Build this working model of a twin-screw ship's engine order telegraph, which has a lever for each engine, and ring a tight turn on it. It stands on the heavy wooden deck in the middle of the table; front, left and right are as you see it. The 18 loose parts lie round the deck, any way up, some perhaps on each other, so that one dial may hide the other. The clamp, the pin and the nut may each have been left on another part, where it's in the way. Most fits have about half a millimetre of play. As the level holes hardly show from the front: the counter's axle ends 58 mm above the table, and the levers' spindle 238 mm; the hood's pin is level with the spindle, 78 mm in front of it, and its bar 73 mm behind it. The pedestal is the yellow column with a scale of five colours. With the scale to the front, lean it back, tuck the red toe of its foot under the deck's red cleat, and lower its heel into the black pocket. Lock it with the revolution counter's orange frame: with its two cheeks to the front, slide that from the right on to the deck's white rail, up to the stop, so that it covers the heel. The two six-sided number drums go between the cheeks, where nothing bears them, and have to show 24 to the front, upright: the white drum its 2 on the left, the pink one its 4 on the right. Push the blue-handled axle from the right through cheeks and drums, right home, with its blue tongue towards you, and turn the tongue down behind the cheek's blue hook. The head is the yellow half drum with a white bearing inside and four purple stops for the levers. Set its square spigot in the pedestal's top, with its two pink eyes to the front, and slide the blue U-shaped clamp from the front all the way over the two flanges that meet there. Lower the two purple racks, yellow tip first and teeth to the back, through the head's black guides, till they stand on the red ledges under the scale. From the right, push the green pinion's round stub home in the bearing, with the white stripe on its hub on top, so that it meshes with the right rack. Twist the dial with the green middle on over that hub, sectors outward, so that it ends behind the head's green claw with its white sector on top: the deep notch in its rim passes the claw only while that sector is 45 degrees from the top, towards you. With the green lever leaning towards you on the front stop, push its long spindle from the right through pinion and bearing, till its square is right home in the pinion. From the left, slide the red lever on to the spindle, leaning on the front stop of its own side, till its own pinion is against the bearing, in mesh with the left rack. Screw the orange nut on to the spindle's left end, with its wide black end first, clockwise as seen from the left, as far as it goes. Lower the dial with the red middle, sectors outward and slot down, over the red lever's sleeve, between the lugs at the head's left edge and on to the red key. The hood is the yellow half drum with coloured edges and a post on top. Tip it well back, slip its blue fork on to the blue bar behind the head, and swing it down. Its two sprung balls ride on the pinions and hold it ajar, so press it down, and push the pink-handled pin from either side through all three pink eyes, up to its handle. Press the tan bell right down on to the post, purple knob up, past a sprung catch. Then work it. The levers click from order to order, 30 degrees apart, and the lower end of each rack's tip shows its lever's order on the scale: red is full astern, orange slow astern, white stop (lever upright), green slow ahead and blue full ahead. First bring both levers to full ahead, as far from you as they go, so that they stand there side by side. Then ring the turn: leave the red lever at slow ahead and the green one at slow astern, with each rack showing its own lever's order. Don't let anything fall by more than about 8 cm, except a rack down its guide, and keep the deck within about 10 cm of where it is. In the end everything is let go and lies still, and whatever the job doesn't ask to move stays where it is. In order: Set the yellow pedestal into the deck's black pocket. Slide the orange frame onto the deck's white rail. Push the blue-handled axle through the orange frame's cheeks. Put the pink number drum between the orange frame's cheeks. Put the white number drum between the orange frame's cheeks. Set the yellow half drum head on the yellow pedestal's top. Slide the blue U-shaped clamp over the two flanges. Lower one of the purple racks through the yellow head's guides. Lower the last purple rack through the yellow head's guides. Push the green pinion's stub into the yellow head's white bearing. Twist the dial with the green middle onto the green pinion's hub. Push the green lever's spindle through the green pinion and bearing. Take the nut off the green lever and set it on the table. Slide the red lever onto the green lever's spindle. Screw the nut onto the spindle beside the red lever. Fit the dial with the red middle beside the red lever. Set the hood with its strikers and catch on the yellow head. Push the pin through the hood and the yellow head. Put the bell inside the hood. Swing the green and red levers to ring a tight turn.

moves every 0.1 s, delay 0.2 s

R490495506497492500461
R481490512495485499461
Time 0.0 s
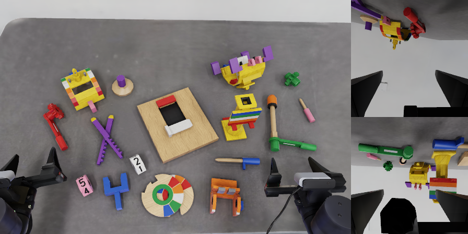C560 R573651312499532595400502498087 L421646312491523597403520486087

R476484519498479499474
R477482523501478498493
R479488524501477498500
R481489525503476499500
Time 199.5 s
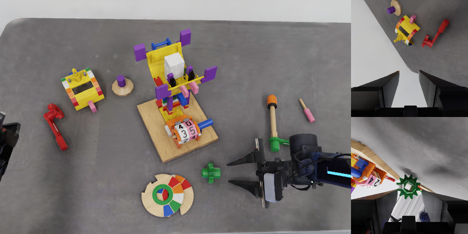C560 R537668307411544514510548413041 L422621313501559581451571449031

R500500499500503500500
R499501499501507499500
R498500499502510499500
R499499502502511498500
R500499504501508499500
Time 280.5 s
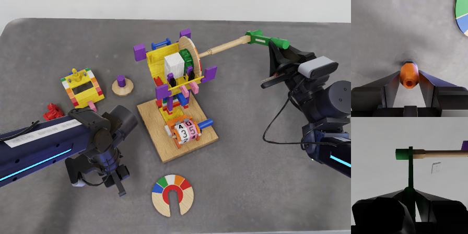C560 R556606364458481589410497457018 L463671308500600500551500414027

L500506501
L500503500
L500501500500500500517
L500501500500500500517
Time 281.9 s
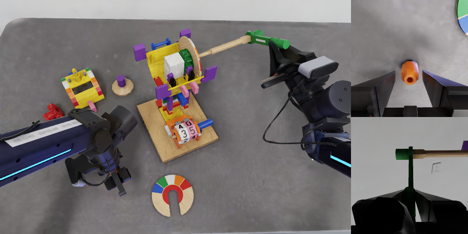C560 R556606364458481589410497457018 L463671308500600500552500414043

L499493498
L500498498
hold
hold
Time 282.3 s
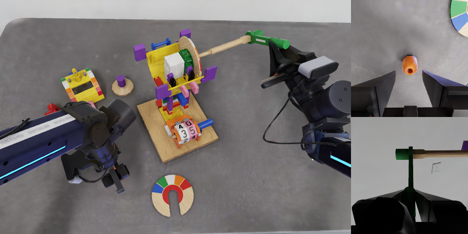C560 R556606364458481589410497457018 L463665308500600500552500414043

hold
hold
hold
hold
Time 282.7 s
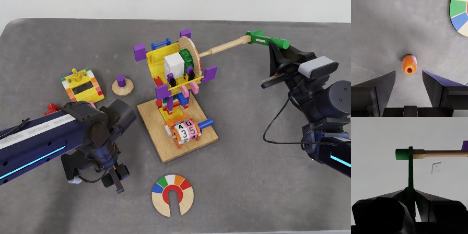C560 R556606364458481589410497457018 L463665308500600500552500414043

hold
R497501499
R494501497502501500490
R489501495
R487502493
R485502492
R485499491
R490499493
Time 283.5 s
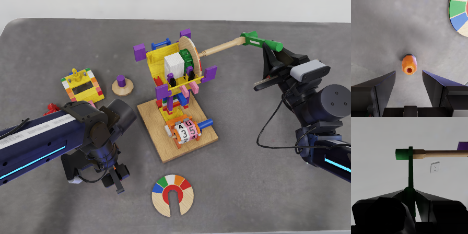C560 R552606362459479589410498457018 L463665308500600500551500414043

R492501494
R492502495
R491501495
R492501495
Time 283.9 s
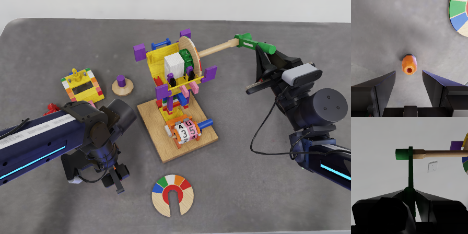C560 R547606360459479589409498458018 L463665308500600500551500414043

R492501494
R493501495
R494501496
R493501496
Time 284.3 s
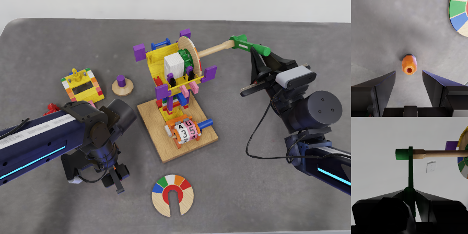C560 R545606359459479589409498458018 L463665308500600500551500414043

R494501496
R498501498
hold
hold
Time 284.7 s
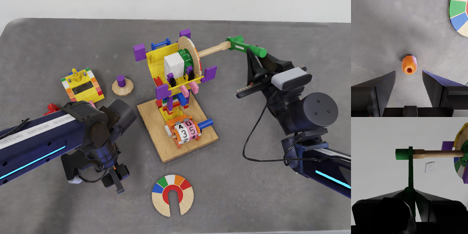C560 R543606358459479589409498458018 L463665308500600500551500414043

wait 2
R493500495499499500490
R486500492
R480500490
R479500490
R479500489
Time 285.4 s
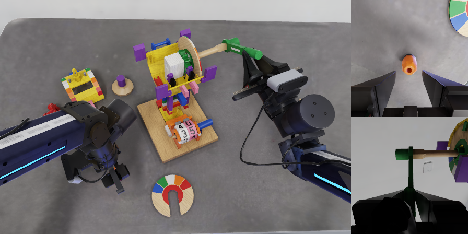C560 R540606356458479588410498457018 L463665308500600500551500414043

R480500489
R488500493
R489500494
R489500494
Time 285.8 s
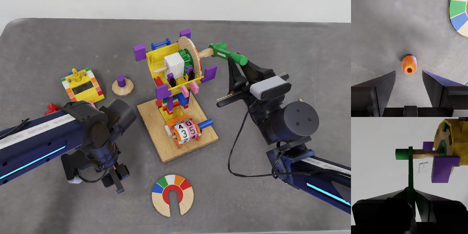C560 R531606352458480588410498457018 L463665308500600500551500414043

R488499494
R491499496
R493500496
R493499496
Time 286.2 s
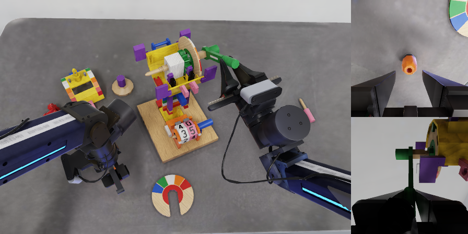C560 R527606350458480588410498457018 L463665308500600500551500414043

R494499497
R494500497
R493500496
R493499496
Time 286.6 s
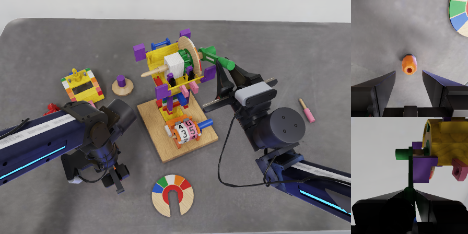C560 R525606349459480589410498457018 L463665308500600500551500414043

R496499498
hold
hold
hold
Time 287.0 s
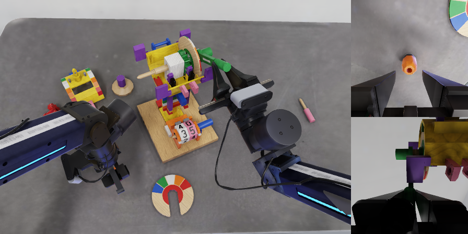C560 R523606348458480589410498457018 L463665308500600500551500414043

R497500498500499501490
R494500497
R495500497501500501490
R495500497
R494500496502500501490
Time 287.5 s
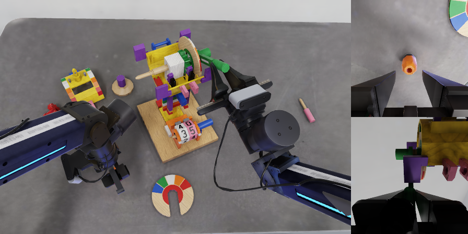C560 R522606347458480589410498457018 L463665308500600500551500414043

R495500497
R497499498
R498499499
hold
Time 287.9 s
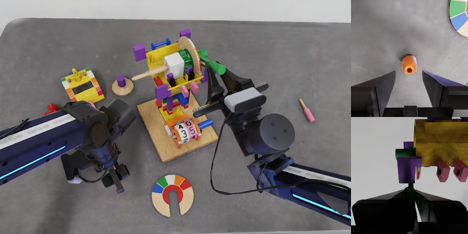C560 R520606346459478589410498457018 L463665308500600500551500414043

hold
hold
hold
hold
L491488515501499493526
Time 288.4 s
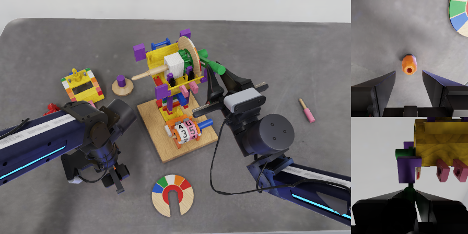C560 R520606346459478589409498458018 L463665308500600500551500414043

L483477530502497487526
L476480536503498486514
L477490530502500488500
L477496527502500489500
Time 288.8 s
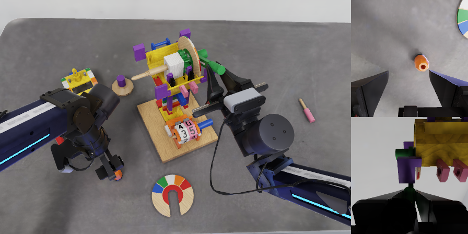C560 R520606346459478589409498458018 L459660315510599502556497417067

L486498519503501492500
L484497519504501493500
L479497522505500492500
L471496528507499491500
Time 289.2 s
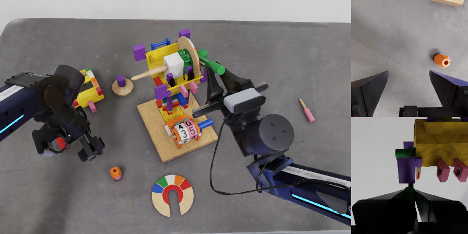C560 R520606346459478588410498457018 L451658324522597505557491418067

L482497519505501494500
L481497517506501495500
L475497519507500494500
L467497523509499493500
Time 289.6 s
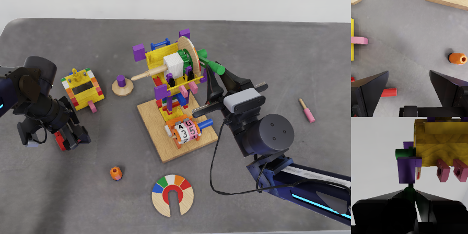C560 R520606346459478588410498457018 L442657331531595511557490419067

L479498517507500495500
L479498516508501496500
L473498517509501496500
L464498520511499496500
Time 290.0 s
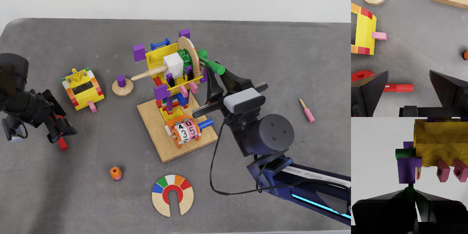C560 R520606346459478588410498457018 L433656337537591518559492419067

L476499515508500497500
L477502515509501498500
L475504516509502498500
L472505517510501498500
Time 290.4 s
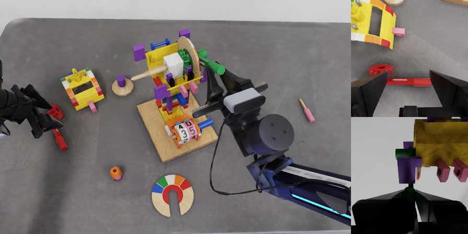C560 R520606346459478588410498457018 L422655342542587527560496420067

L481503513508501498500
L489506512506502499500
L493510511505503499500
L493511511504502499500
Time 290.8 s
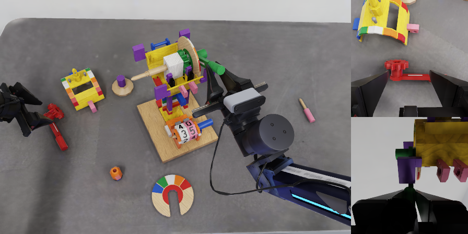C560 R520606346459478588410498457018 L414657347544583534560501420067

L493509509504502500500
L495507508503502500500
L495506508503501500500
L495506508503501500500
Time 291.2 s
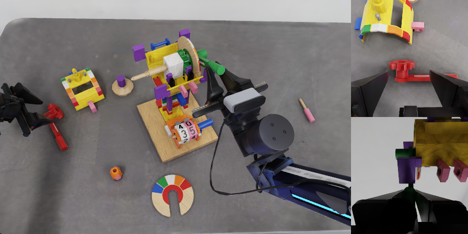C560 R520606346459478588410498457018 L413661349546581535558502419067

L495506507503501500500
L495506507503501500500
L496504505
L497502504
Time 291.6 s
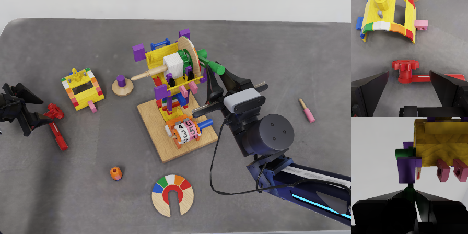C560 R520606346459478588410498457018 L412663351547580536557503418067

L498500503
L498501503
L498501503
L498501502
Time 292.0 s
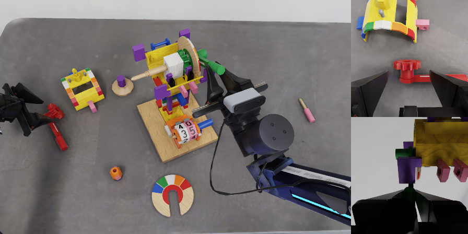C560 R520606346459478588410498457018 L411664351547580537557504418067

hold
hold
hold
hold
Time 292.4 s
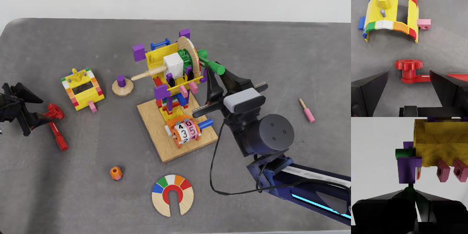C560 R520606346459478588410498457018 L411664352547580538557505418067

L504506504
L508513507
L510515508
L509515506
L507512504
L505511503
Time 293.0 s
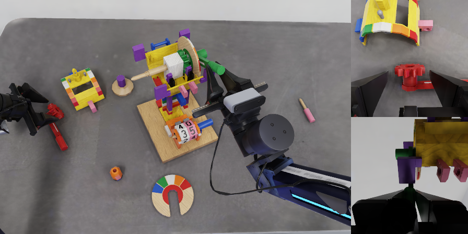C560 R520606346459478588410498457018 L413668354548579538556506417067

L503507501
L501505499
L501503498499500500460
L501503498499500500460
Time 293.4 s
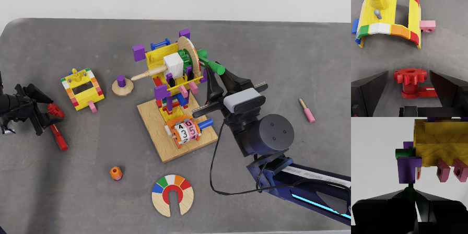C560 R520606346459478588410498457018 L415670356548579538556506418067

L501503498499499500460
L501503498499499500460
L500502498499500500460
L500502498499500501460
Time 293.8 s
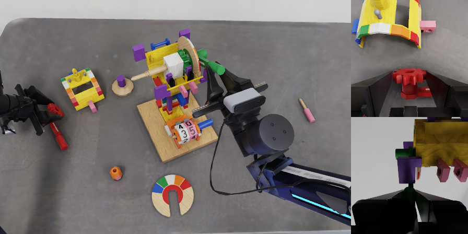C560 R520606346459478588410498457018 L415670356548579539557506418053

L501495498
L501488498
L500476499
L500465501
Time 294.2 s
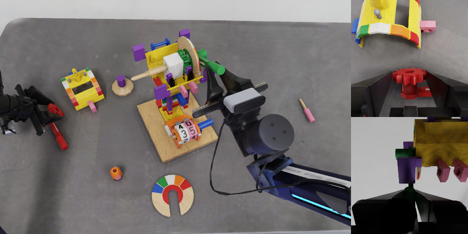C560 R520606346459478588410498457018 L415670355547579538557505418053

L500473502
L500487500
L500496500
L500496502
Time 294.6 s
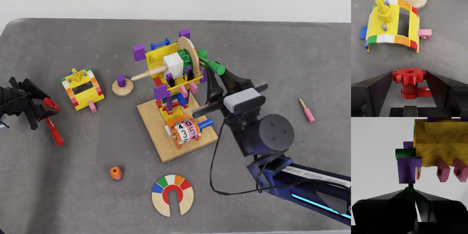C560 R520606346459478588410498457018 L415662355547580538557505418053

L499495502
L499496502
L499496502
L500497502
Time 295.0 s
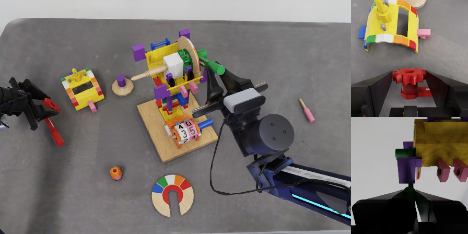C560 R520606346459478588410498457018 L415662355547580537557505418053

L500498501
hold
hold
L502481500505503501490
L505464500511505503490
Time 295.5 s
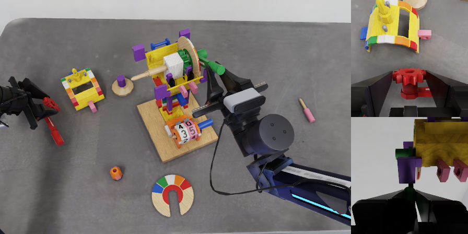C560 R520606346459478588410498457018 L415662355547580538557505418053

L508467499514509506490
L511480498514512508490
L512494496512514509490
L512495496513515509490
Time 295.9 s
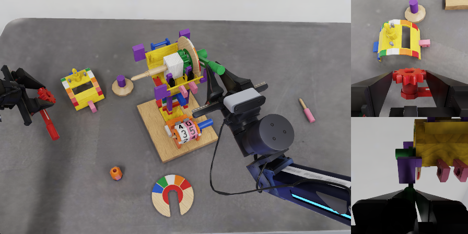C560 R520606346459478588410498457018 L417651355546576545551519416053

L511495497514515510490
L511496497514515510490
L511498497514515511490
L511499497514515511490
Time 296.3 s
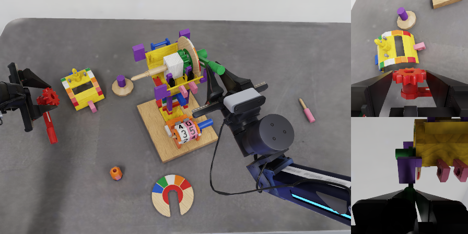C560 R520606346459478588410498457018 L421649353546574548533536413053

L511500497514515511490
L510500498514515511490
L510501497514515512490
L510501497514515512490
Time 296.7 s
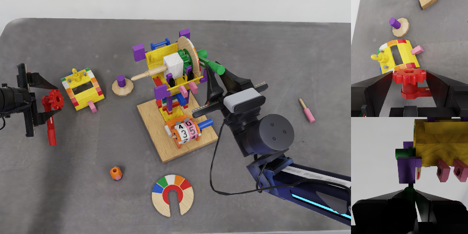C560 R520606346459478588410498457018 L425648351547572551512552416053

L510501497514514512490
L509501496514514512490
L509502496515514513490
L509502496515514513490
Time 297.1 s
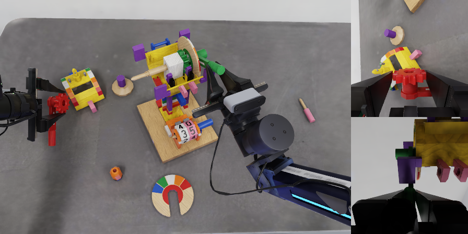C560 R520606346459478588410498457018 L429649349548570553490565424053

L509502497515514513490
L509502497515514513490
L509502496515514513490
L509502495515514513490
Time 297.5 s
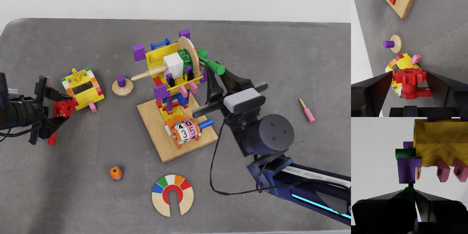C560 R520606346459478588410498457018 L433650346548567556469573439053

L508502495515513513490
L508502495515513513490
L508502495516513513490
L509502495516513513490
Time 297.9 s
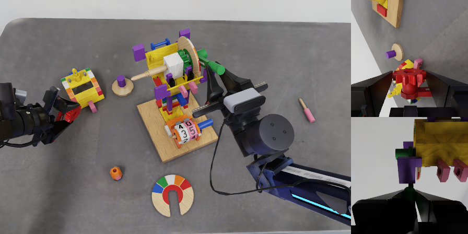C560 R520606346459478588410498457018 L437652342549565558451576457053

L509502495516513513490
L508501495516513513490
L508501495516513514490
L508502494516513514490
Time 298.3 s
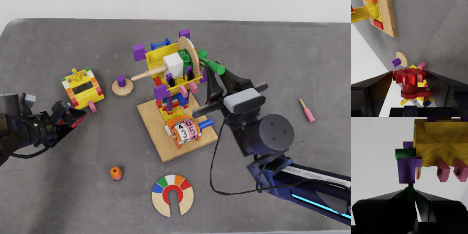C560 R520606346459478588410498457018 L440654339550562560435573478053

L508502494516513513490
L508502494516513513490
L509502493517513513490
L509502493517512513490
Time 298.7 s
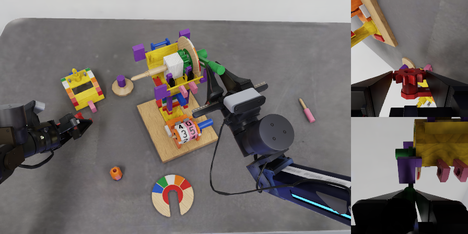C560 R520606346459478588410498457018 L444655335551560562424564501053

L508503493516512514490
L508503494516512514490
L508505494515512513490
L509507494515512513490
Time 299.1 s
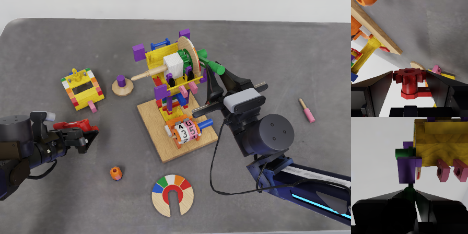C560 R520606346459478588410498457018 L447658331552557563417551523053

L508511497512510511490
L506512500509507509490
L505510502507505507490
L503504503506503504490
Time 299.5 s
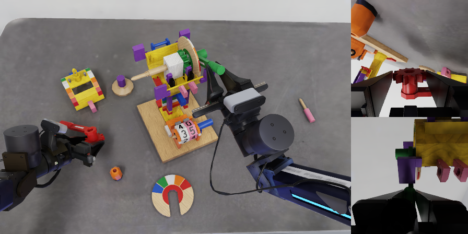C560 R520606346459478588410498457018 L450663328554556563416536540053

L501503503505502502490
L501504502504501502490
L501505501503501502490
L501505502503501501490
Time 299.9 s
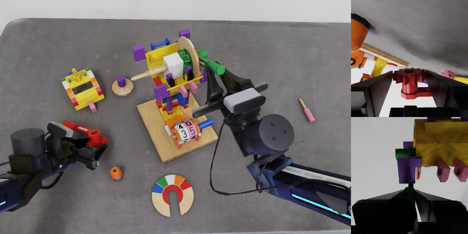C560 R520606346459478588410498457018 L451666328554556563416531544053

L501506502503501501490
L501505502503501501490
L501502502503501501490
L501499501503500501490
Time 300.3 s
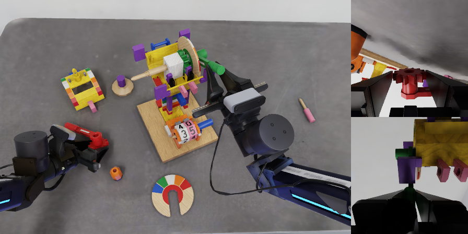C560 R520606346459478588410498457018 L451669328554557562416530545053

L501498501
L500498501
L500497502
L500498501
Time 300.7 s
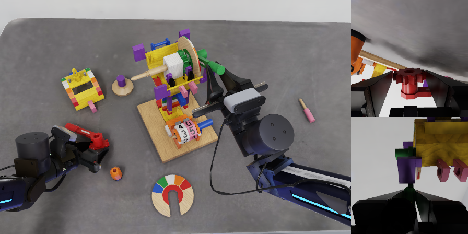C560 R520606346459478588410498457018 L452670328553557563416529545053

L500498501
hold
hold
hold
